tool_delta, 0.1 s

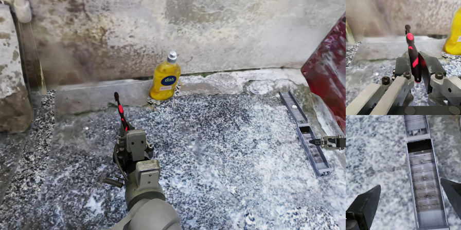R 629 761 486, -17 86 47, 98 8 20, 76. L 25 693 425, -23 33 92, 97 -1 25, 14. Camera 844, 17 81 55, 98 -21 0

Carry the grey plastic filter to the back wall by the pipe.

R498508500497499497501 L500499500500500501487
